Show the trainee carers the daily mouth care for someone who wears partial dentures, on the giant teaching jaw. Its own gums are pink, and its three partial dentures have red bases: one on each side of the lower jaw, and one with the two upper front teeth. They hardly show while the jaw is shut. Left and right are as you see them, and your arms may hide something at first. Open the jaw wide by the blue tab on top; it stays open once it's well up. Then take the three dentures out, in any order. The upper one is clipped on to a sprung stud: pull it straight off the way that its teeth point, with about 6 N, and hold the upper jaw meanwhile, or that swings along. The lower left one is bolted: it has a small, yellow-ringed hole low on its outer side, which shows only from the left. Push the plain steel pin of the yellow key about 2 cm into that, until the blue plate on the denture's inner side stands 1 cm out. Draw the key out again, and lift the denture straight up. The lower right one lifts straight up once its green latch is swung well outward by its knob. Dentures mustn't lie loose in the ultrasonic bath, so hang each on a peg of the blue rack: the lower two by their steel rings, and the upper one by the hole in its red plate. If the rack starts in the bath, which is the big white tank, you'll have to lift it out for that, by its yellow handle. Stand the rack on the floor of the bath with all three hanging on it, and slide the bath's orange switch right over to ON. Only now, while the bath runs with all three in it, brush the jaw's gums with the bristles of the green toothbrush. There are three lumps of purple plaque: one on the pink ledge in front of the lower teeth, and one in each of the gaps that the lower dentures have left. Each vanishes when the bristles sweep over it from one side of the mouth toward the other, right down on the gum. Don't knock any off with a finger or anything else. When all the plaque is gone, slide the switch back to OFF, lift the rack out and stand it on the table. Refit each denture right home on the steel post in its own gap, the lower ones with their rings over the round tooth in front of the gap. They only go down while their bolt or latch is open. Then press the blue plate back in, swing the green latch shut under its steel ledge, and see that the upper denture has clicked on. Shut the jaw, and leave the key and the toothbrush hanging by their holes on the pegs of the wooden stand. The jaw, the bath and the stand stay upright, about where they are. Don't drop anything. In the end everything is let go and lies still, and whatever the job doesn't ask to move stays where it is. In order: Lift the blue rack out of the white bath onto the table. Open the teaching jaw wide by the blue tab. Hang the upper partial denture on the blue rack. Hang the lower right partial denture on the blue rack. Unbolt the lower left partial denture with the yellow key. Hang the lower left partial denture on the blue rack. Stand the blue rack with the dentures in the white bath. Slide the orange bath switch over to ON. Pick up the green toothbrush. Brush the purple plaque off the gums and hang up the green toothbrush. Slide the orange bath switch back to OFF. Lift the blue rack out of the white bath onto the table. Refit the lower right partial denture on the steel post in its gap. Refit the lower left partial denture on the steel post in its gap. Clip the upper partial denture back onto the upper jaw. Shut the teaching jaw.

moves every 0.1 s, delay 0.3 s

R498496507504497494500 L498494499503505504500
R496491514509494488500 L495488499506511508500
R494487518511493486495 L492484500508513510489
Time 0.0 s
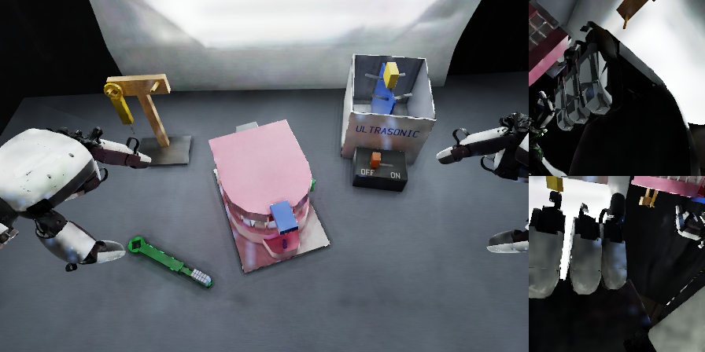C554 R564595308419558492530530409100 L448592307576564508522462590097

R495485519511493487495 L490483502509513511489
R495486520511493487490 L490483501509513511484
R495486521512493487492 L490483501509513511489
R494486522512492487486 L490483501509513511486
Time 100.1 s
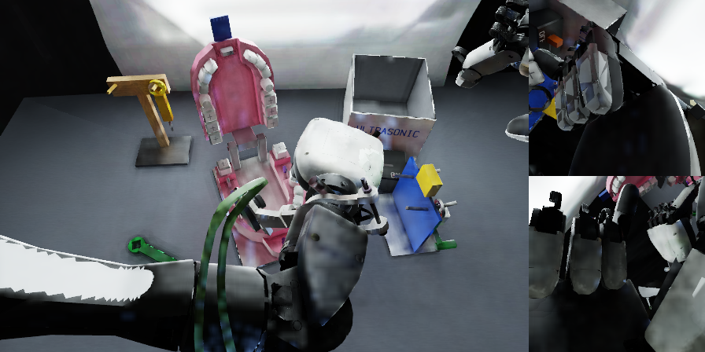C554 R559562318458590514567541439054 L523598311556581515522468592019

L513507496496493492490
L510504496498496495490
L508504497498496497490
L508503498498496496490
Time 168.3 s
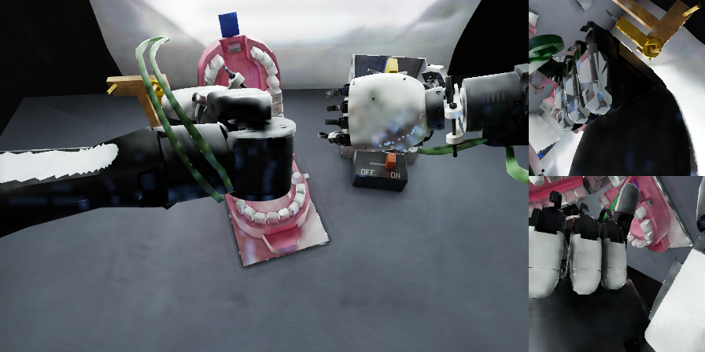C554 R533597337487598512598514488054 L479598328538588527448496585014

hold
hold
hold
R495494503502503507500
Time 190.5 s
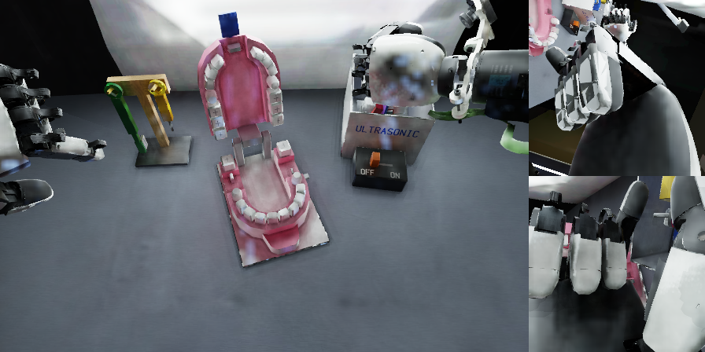C554 R548583364511576564599500483024 L441570305539592500586463536054

hold
R501504503
R501508506
R501511507
R500511505
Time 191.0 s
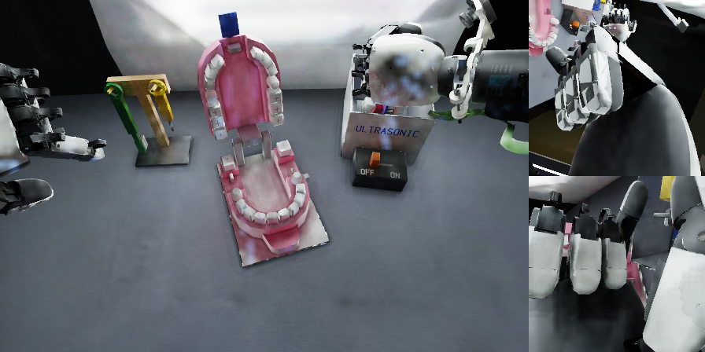C554 R548582364510576564599500483024 L441570305539592500586463536054

R499507502
R499506502
R500507504
R501508504
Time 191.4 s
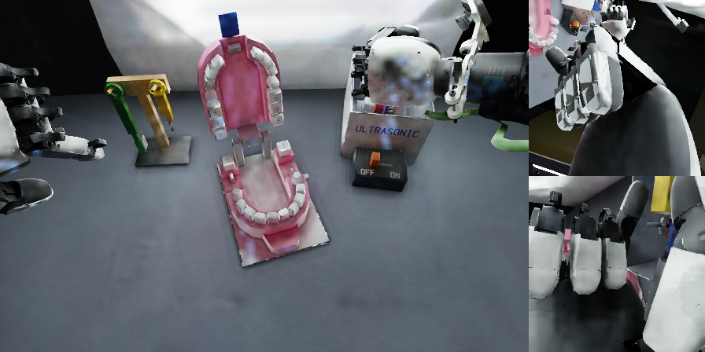C554 R549585366511576564599500483024 L441570305539592500586463536054

R501508504
R500506502500500500474
R500504500500501500474
R500503499500500500486
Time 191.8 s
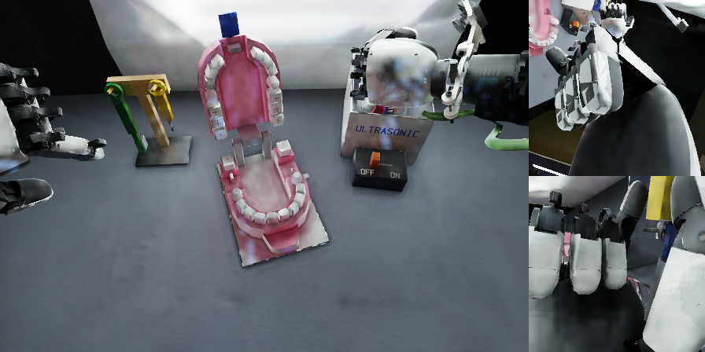C554 R549587368510576564599500483024 L441570305539592500586463536054

R500503499499500500491
R500503499499500499491
R499502499499500499491
R499502499
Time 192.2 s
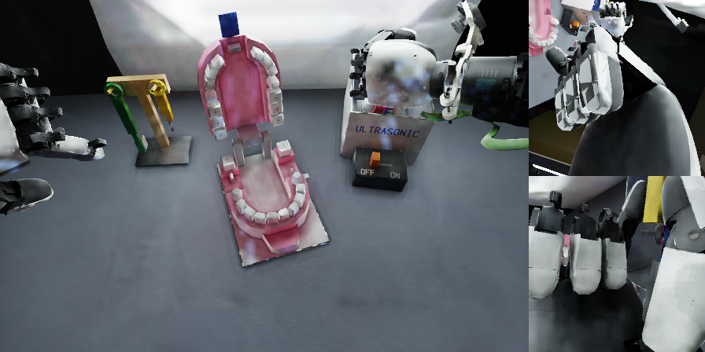C554 R549587369511576564599501483013 L441570305539592500586463536054

hold
hold
hold
hold
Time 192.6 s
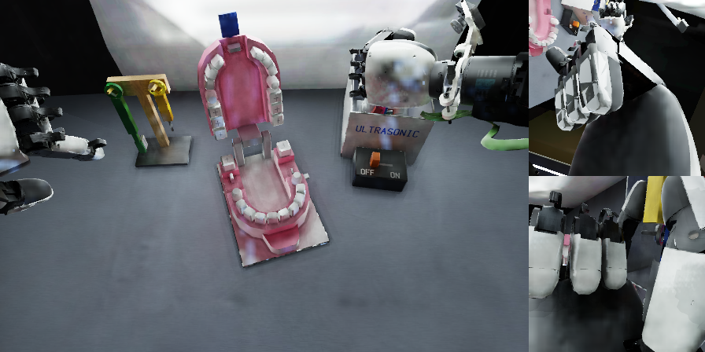C554 R549587369511576564599500483013 L441570305539592500586463536054

hold
R500491499
R500480499
R501463500
R501448503503499501491
R505436507506500501491
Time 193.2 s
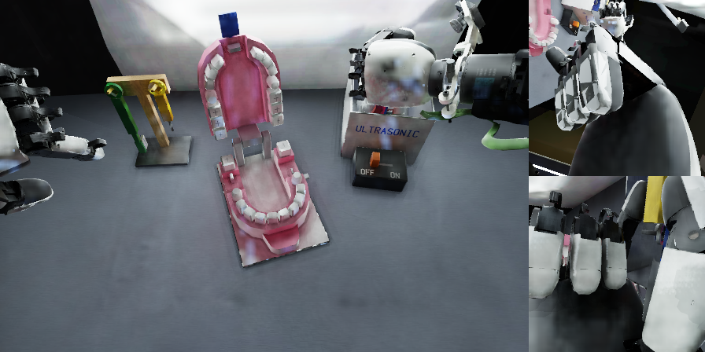C554 R549587367512578561598499482013 L441570305539592500586463536054

R508436507506501500491
R510440502505500499491
R509442497505499499491
R506458483505497500491
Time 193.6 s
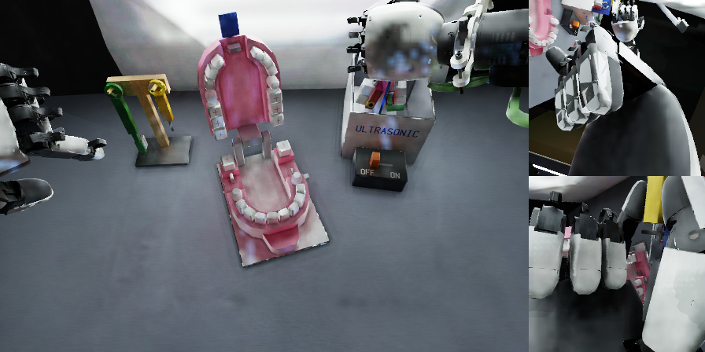C554 R547571367510579560599499484013 L441570305539592500586463536054

R504473471505494500491
R506486469503494500491
R507487469503495500491
R507487468503495500491
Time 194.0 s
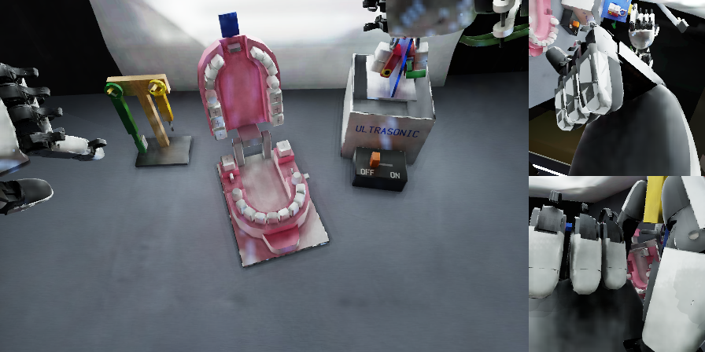C554 R547557361508578562599499488013 L441570305539592500586463536054

R505488471503495501491
R503491469503496501491
R503494467503497501491
R503496469502497500491
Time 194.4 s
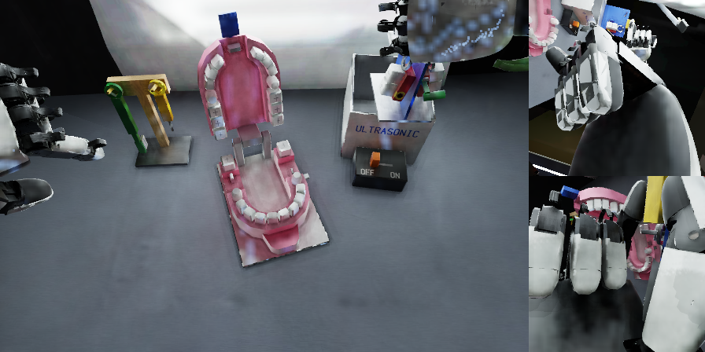C554 R547556348503578563600499497013 L441570305539592500586463536054

R503500470502498500491
R502503469503498500491
R502505471
R501509471501499501491
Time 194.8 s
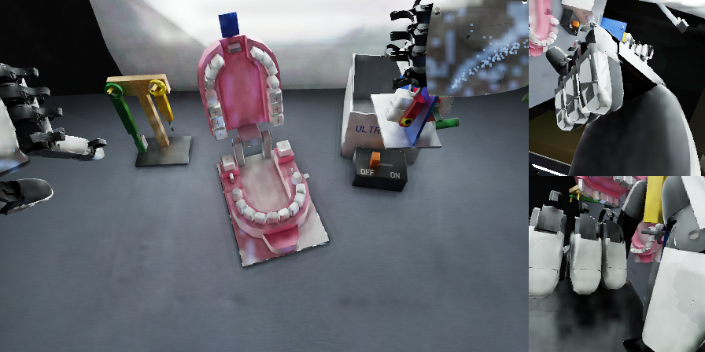C554 R546556335500577564600499502013 L441570305539592500586463536054

R501512471
R501514474499500501491
R500517474499499500491
R498518475501498500491
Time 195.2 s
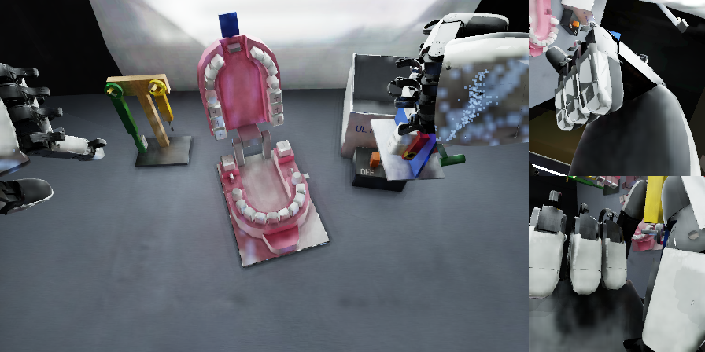C554 R545562324498576565600499505013 L441570305539592500586463536054

R498518476
R497520476499498502491
R496519478501497502491
R496520480
